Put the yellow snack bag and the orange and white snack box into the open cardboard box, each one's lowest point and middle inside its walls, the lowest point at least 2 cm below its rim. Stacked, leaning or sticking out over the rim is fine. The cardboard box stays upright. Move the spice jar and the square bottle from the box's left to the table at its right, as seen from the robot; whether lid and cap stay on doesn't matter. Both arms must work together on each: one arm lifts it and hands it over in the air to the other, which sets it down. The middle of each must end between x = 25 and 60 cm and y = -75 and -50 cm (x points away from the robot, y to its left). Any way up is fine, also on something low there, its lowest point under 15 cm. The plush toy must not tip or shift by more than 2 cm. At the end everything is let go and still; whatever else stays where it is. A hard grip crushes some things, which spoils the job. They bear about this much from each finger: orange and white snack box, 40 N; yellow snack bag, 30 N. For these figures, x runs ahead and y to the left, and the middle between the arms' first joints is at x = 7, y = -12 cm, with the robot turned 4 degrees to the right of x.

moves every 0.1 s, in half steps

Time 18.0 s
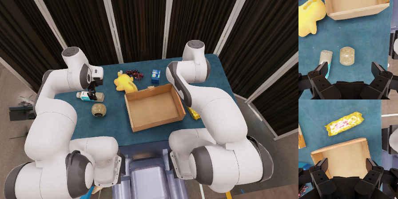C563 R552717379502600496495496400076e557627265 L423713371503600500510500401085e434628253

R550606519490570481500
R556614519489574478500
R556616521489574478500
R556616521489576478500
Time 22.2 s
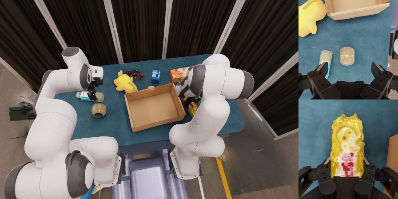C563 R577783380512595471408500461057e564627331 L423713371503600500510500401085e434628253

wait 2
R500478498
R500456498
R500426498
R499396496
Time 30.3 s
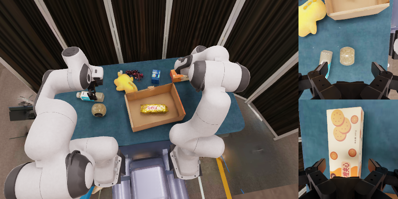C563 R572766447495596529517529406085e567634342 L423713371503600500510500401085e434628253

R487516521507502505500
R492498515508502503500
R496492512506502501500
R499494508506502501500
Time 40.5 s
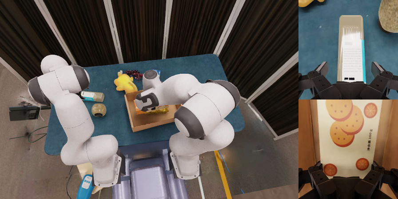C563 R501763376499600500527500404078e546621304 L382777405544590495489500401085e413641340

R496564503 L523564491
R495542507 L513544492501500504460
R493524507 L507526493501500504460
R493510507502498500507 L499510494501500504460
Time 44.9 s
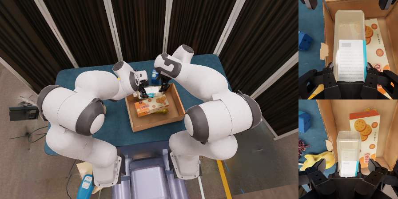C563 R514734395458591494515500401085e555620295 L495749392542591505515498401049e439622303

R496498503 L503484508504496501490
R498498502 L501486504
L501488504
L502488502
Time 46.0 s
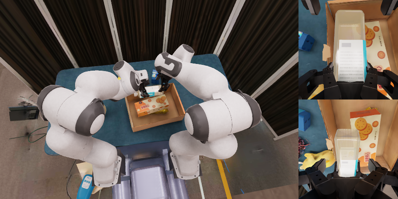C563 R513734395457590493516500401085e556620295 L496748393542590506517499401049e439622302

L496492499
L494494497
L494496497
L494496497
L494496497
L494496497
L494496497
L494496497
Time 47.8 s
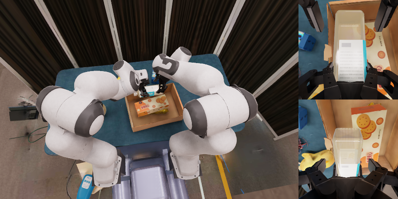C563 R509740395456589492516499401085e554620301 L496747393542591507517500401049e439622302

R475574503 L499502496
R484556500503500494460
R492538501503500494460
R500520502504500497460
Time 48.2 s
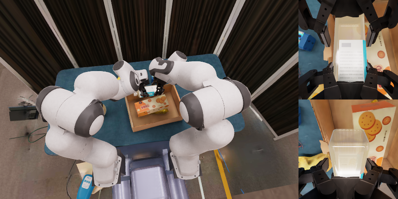C563 R506747395457590491517498401069e552621307 L496747393542591507517500401049e439622301

R501510504504502497460
R503506504504502497460
R503506506506502497460 L503500494
R505506507504502497460 L505500495
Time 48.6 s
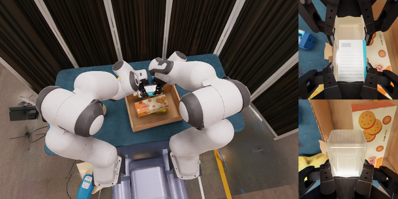C563 R506747395457590490517498401049e552621307 L495748393541591507517500402049e439622301

R505506507506502497460 L505498495
R505506507506502497460 L505498495500502498536
R505506507506502497460 L503496494500502498536
R505506507506502497490 L495476493500502498536
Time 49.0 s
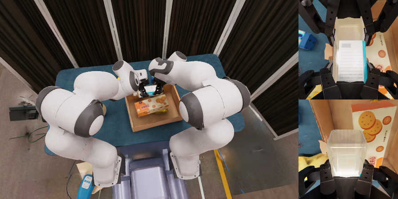C563 R506748395457590491517498401049e552621307 L495747393542591508517501401061e439621300

R505506507504502497490 L485460492500502500528
R501500504 L470444486498502500520
R499494504 L454436484496500501511
R529492508 L415442475494500499500
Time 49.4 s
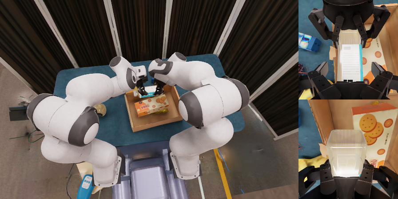C563 R507749395458590492516498401049e552621308 L493736393543590509516502401085e435620293

R559490514 L379450468
R610492525 L346486457494502499500
R651492532 L329516451496506497500
R676492539 L323540446498508498500
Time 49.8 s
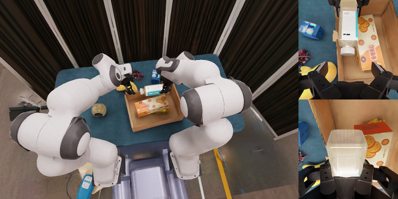C563 R521750399458590494515501401049e554621309 L472731390544589509517501401085e430620281

R682490544 L325552447498508498500
R679490552 L329554447498508498500
R674490557 L331550449499510496500
R671492561496496501490 L333548452499510496500
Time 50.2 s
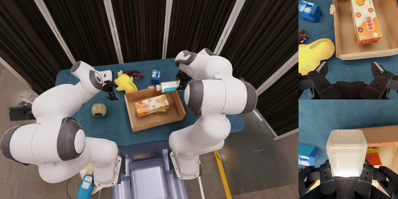C563 R549750406457590496514502401049e558622314 L446737383545589508515501401085e427621277

R671496561496496501490 L333546454499510496500
R673498561494494501490 L333546454497508496500
R675498562494494499490 L332548456497508496500
R672510559492494499490 L332552460497510496500
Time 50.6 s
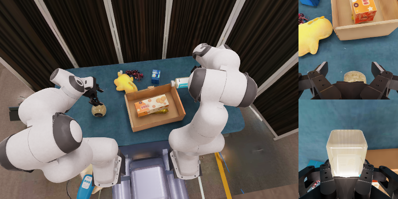C563 R574750414457590497513503401049e563625325 L422741376547588509514503401085e424621277

R670524559492494499490 L327554463495510495500
R622572542492494501490 L339568469495510495500
R577616528492494501490 L348584472492510497500
R532628516492494501490 L403600483492510497500
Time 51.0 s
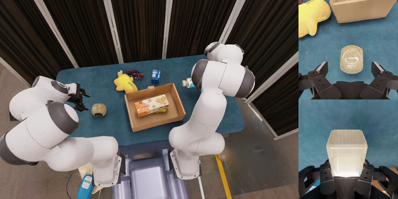C563 R592758419457590496514502401049e568631338 L402746372549587510513504401085e422621284

R506622515494496501490 L453610492490510499500
R500576516 L486586502492508497500
R500530518 L493564507494506499500
R506494519 L489540511
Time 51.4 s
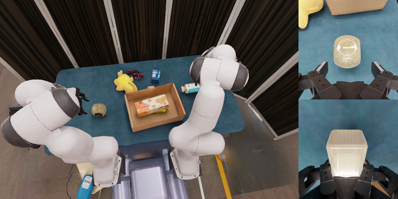C563 R592776419458590491517498401049e570640349 L398757369551586504509500400085e419621297

R506476517 L486526512
R506474513 L486522512
R503478508 L489522511
R501478504 L489522509
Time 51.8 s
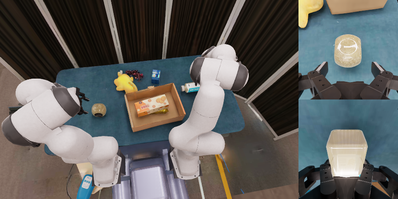C563 R593776420458591492517499401049e570640350 L397757369550586504509500400085e419622298

R499480504 L491524509
R499480504 L491524509
R499480504 L491524509
R499480504 L491524509
R499480504 L491524509
R499480504 L489522507
R498482502 L490520503
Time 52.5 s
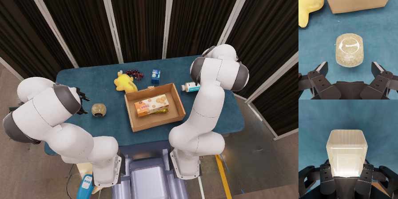C563 R594775421458591493516499401049e570640349 L397759371550586504508500400085e419622300

R496484499 L492512499
R494488497 L494506499
R493490495 L496502499
R495492495 L496500499
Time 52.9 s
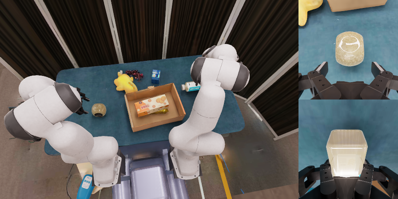C563 R594774421457590493516500401049e570640349 L397760371550586504508500400085e419622302

R496494497 L496500497
R498496498 L496500497
R498498498 L496502497
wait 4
R498518498 L510520499
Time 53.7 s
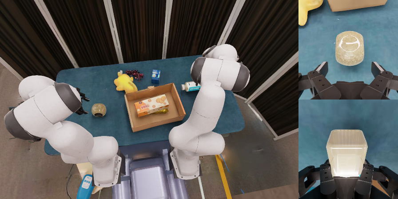C563 R593773421457590493516500401049e570639349 L396760371550586504508500400085e419622303

R498538498 L522538501
R498548498 L534556500
R500556498 L543570496
R504558501 L541568493
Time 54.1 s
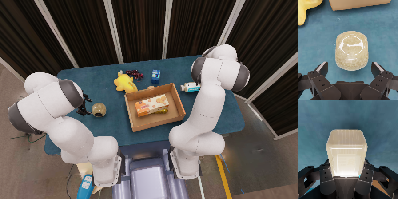C563 R592777420455589492516499401050e571641350 L400767372551586505509501400085e419624308

R508556503 L537560495
R509544505 L531552496
R509532507 L527544497
R509524509503498496535 L519530496
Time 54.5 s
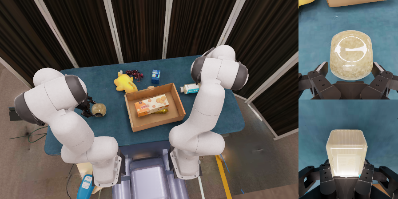C563 R592780419455589492516498401050e571642352 L404775372551586504509500400085e420626316

R511522510504498497535 L513518496
R511522510505498495535 L508508497500500502460
R511522508503498494529 L506502499502500502460
R509502505503498494521 L506500499502500502460
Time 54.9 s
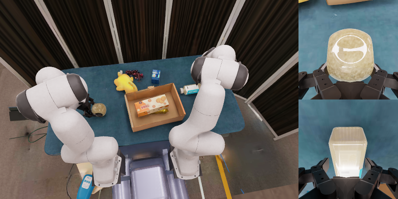C563 R592780420455589493516500401076e571642352 L405776371551586504509500400073e420627318

R508480501501498496513 L506500499500500502460
R506452499 L506480499500500502460
R505432495 L506460499500500502460
R481408479497498496500 L506430499
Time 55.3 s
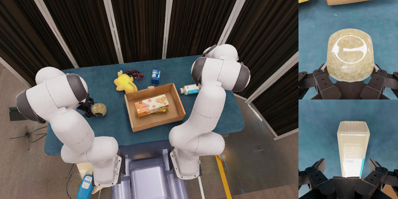C563 R591771423454589495516503401085e570638347 L405776372550586504508500400073e420626316

R454394466495500493500 L508402497
R412398446493500495500 L528364502
R380408432493500495500 L550334501
R359420423493500495500 L596342505503496494490
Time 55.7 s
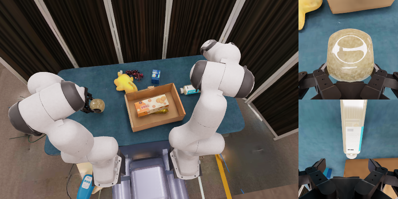C563 R579753420452588495516503401085e566630334 L406762375549587503508499400073e421622304

R353428418493500495500 L634362508503494494490
R355430418495500495500 L668396510503494496490
R361428419495500495500 L685422508
R365428422495502495500 L684438512498494500490
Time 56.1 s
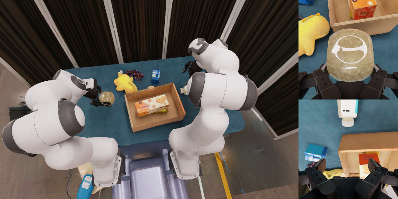C563 R555738412450586493517502401085e560623317 L428747379550587504509500400073e425620287

R367428424497502496500 L679444520500492500490
R369430426497502496500 L672446525500490500490
R368430428497504496500 L668446526502490498490
R366440432496504497500 L666446528502490498490
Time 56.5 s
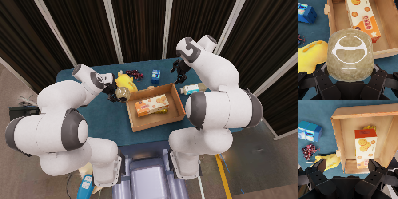C563 R534724403450586492518501402085e557620300 L454742384549587505511500401073e428620284

R363448438 L663442532502490498490
R385494451 L664442538500490498490
R408536462498506500500 L666442542500490498490
R450552479498506498500 L644490539500492498490
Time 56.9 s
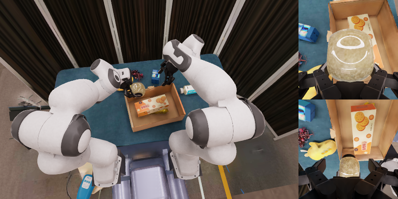C563 R515718395449586491519500402085e556620290 L479735388550587507513501401073e431620285

R483554494498508498500 L621540534500492498490
R499540504501508496500 L601550529498494500490
R503532510500508498500 L591540526
R503528510500506498500 L565514527
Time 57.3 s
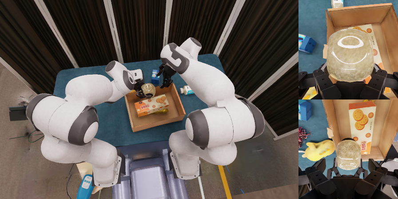C563 R514721394449586491518500402085e556620289 L494743390549587507514500401073e436621295

R501526510500506498500 L543492524
R503528510501506496500 L522480519500494498490
R503528510501506496500 L510478513502494498490
R503528510501506496500 L507478509502494498490
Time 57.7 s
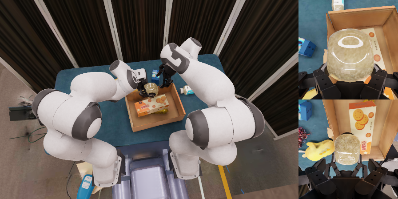C563 R514721394449586491518500402085e556620289 L497743392549587507515499401073e438621299

R503528508500506498500 L505480509
R503528508500506498500 L505480507
R501524508 L507480507
R499520508 L507480507
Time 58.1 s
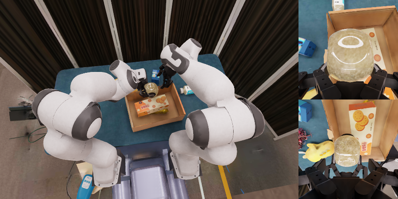C563 R514722394449586491517500401085e556620289 L497743392549587507515500401073e438621299

R499520510 L507480507
R499518510 L507480507
R499520508 L507480507
R499520508 L505482505
R499520508 L504484501
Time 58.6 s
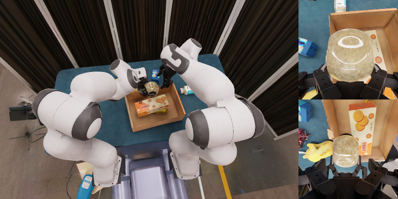C563 R514722394449586492517500401085e556620290 L498742393549587508516500401073e438621299

R499518508 L500488498
R499518508 L499492496
R499516508 L497492496
R499514508 L497492496
